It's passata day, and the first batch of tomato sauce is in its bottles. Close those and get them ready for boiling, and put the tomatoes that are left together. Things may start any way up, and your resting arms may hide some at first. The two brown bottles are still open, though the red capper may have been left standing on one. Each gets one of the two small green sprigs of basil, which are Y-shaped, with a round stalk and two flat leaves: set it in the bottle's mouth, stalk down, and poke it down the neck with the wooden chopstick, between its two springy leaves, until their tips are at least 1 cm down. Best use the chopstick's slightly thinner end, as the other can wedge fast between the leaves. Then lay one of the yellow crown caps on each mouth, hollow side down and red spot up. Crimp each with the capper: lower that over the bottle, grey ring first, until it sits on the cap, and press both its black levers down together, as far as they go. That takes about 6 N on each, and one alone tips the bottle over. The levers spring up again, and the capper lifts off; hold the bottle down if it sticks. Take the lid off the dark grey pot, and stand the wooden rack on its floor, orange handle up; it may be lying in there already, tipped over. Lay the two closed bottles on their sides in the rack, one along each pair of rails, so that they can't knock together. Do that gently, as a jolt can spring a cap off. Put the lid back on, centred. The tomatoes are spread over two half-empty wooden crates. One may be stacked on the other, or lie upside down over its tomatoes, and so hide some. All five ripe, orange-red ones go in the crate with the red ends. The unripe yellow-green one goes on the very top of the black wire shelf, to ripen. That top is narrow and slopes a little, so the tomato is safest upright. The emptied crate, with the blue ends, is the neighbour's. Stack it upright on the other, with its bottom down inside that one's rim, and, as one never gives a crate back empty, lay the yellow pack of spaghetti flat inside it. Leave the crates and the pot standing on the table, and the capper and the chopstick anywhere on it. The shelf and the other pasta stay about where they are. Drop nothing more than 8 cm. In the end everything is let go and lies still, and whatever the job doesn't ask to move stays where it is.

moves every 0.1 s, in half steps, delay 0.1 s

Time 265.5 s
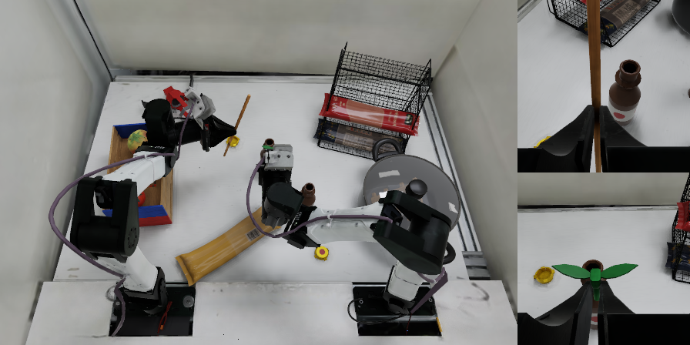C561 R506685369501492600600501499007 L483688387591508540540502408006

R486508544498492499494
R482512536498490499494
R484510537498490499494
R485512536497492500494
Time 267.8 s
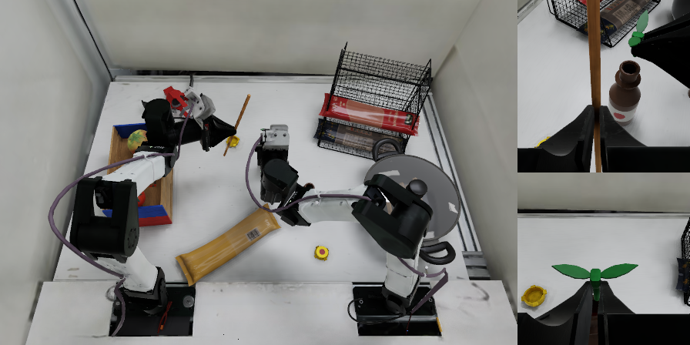C561 R505689384499492600600500501007 L483688387591508540540502408006

R494500498
hold
hold
hold
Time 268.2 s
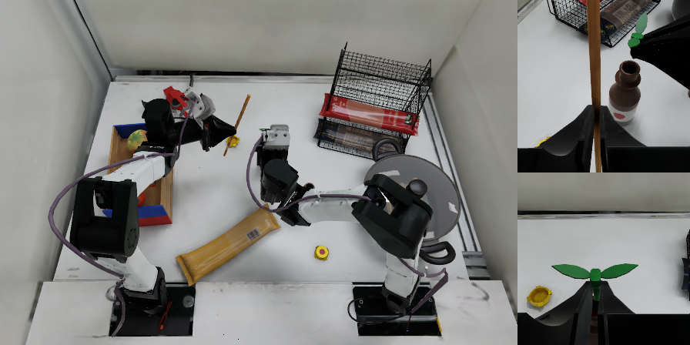C561 R505689384498492600600502502007 L483688387591508540540502408006

hold
R498504499
R498506499
R498512499
R497518500
R497526500
R494526501501498498494
R497518500
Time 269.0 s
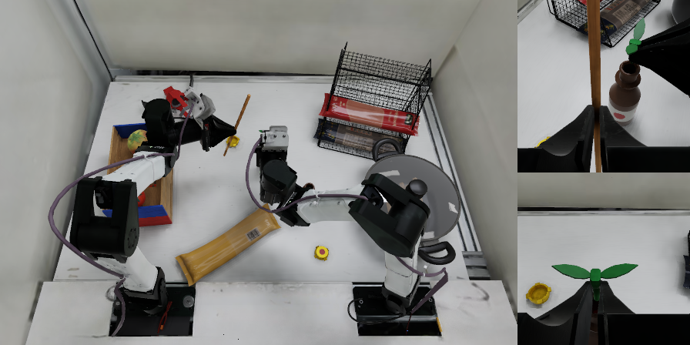C561 R504691384498493600600501502007 L483688387591508540540502408006

R498516499
R501516498
R501516498
R501518498
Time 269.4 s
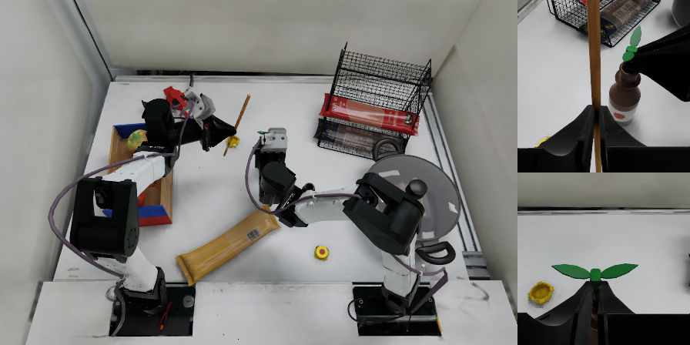C561 R503693385497492600600502503007 L483688387591508540540502408006

R502518497
R504514498
R505512496
R505510496
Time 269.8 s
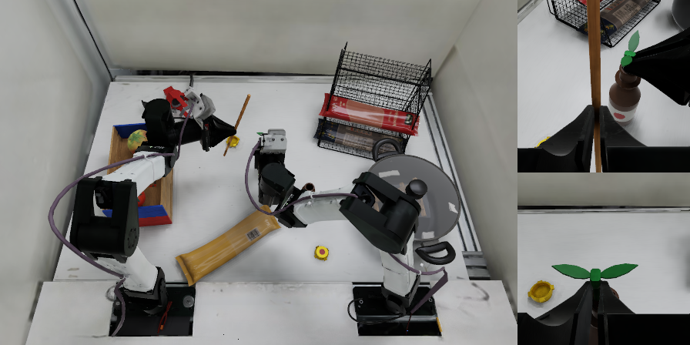C561 R503694385497492600600502503007 L483688387591508540540502408006

R505510496
R505510496
R505510496
R505510496
R505510496
R505510496
R505510496
R505512496
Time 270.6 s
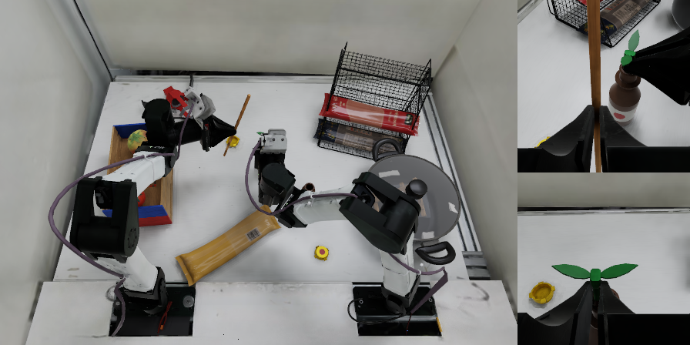C561 R503694385497491600600503503007 L483688387591508540540502408006

R505512496
R502508497
R501504498
R501504498
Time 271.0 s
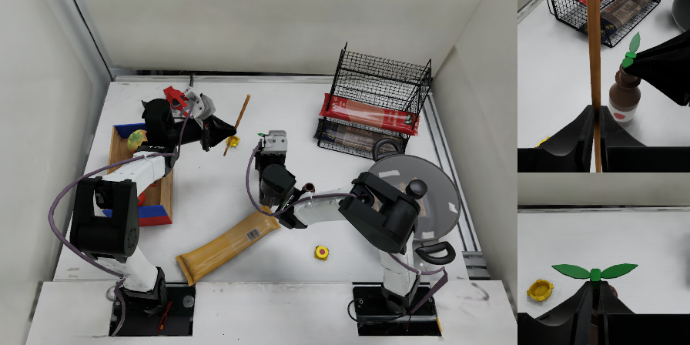C561 R503695385497492600600502503007 L483688387591508540540503408006

R501504498
R501504498
R501504498
R501504498
R501504498
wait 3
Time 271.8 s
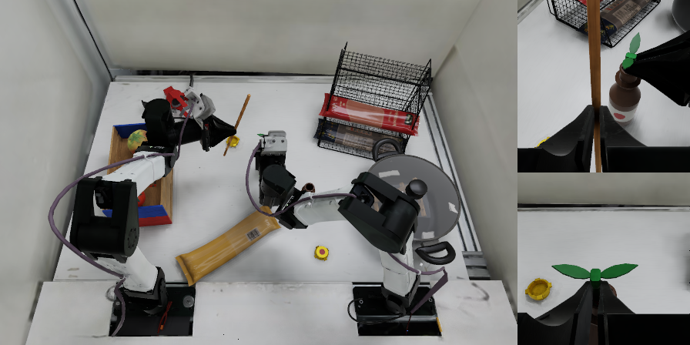C561 R503696385497492600600501503007 L483688387591508540540503408006

hold
R500502500
R500504500
R498506499
R498506496
R498506496
R501506498
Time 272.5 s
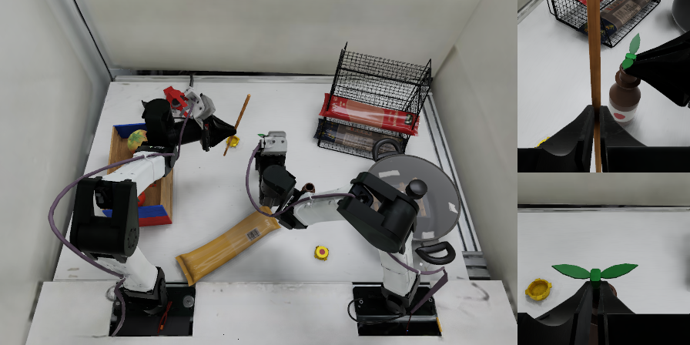C561 R503696385497491600600502503007 L483688387591508540540503408006

R503506500
R503506500
R503508500
R503506500
R503506500
R501506498
R503506500
R501506498
R501506498
R503506500
R501506498
R503508500
R503508500
R503506500
R501506498
R501506498
R503506500
R501506498
R501506498
R503506500
R503506500
R503506500
R501506498
R503508500
R503506500
R500506500
R501506498
R501506498500500497540
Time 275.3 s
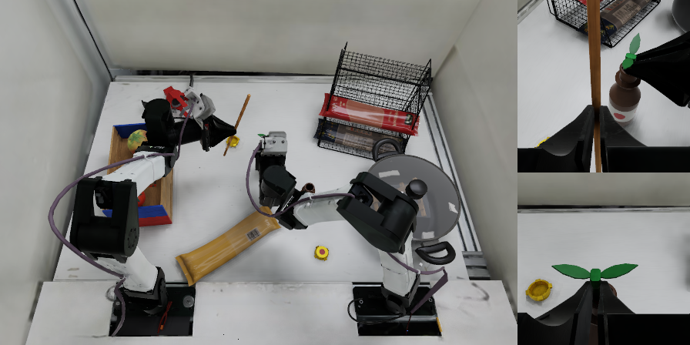C561 R503696385497491600600502503007 L483688387591508540540503408006

R501506498500500497540
R500508500500500497540
R500504500498500499531
R500498500500500500528
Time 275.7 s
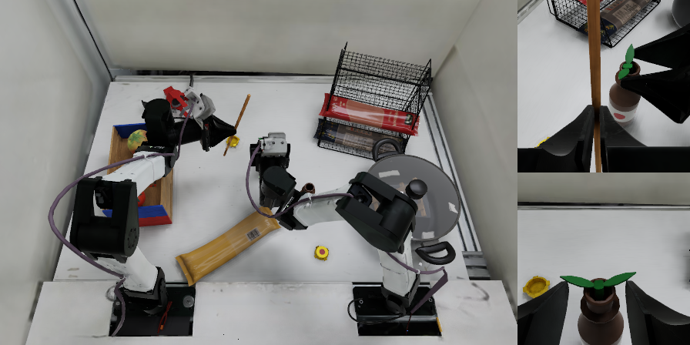C561 R504697385497492600600501503053 L483688387591508540540503408006

R500494500500500503516
R500494500
R500494500
R500494500
R500494500
R500492493
R501490484
R502486465
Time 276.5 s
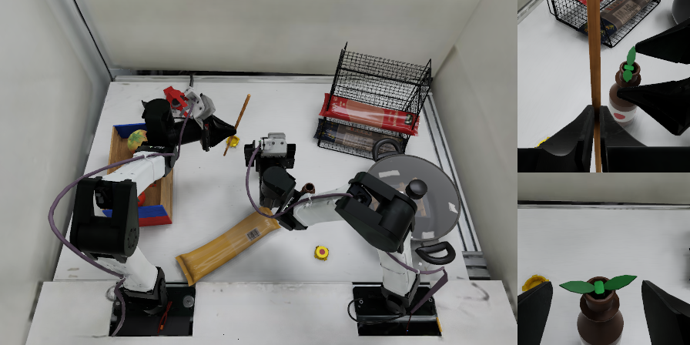C561 R504698384497492600600500503075 L483688387591508540540503408006

R500476451
R499466453
R500454458504502508500
R506454467506504509500
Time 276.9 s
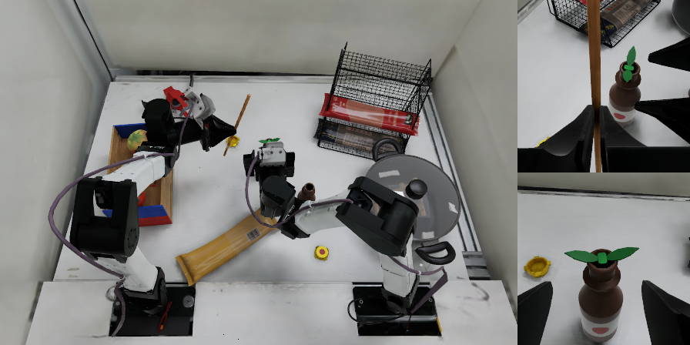C561 R503700378494494600600497505075 L483688387591508540540503408006

R507460469505506506500
R506464470504504505500
R504466473504504505500
R507464480504504505500
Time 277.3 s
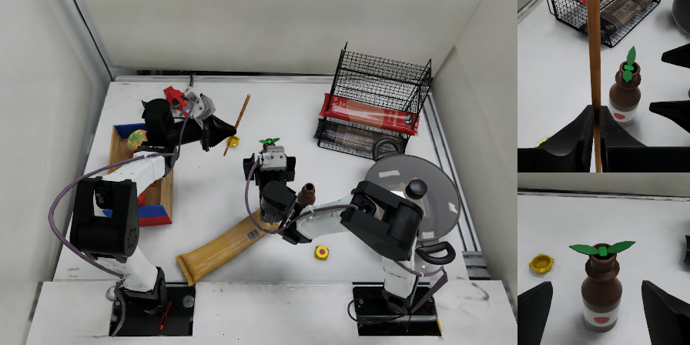C561 R503698374495494600600498505075 L483688387591508540540503408006

R505466482504504505500
R507468480504502505500
R506470477504502505500
R504470481504502505500
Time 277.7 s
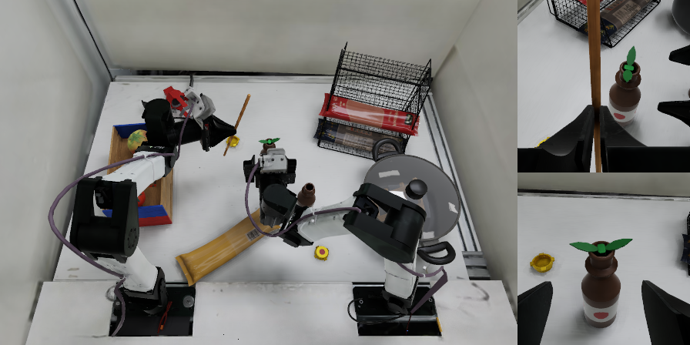C561 R504697372496493600600498504075 L483688387591508540540503408006

R502468487503502507500
R503468492503502507500
R503470495503502507500
R503474495504502505500
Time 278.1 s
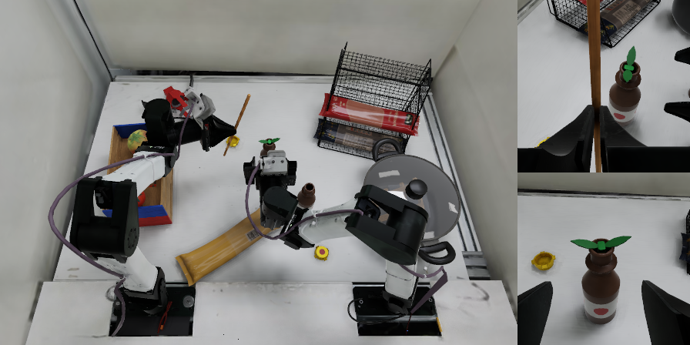C561 R504697371496493600600498504075 L483688387591508540540503408006

R503478495
R503478495
R503478495
R503478495
R502478494
R501480496
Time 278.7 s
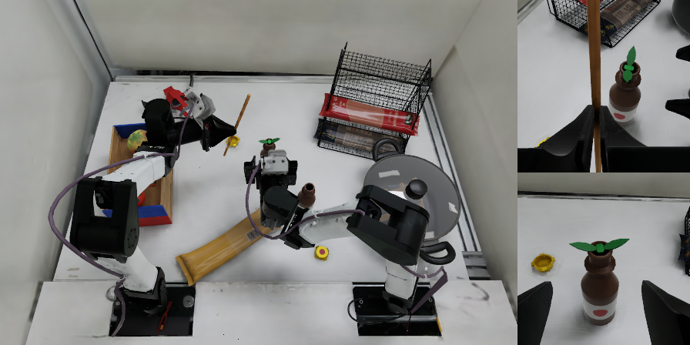C561 R504695371496493600600499504075 L483688387591508540540503408006

R500488497
hold
hold
hold
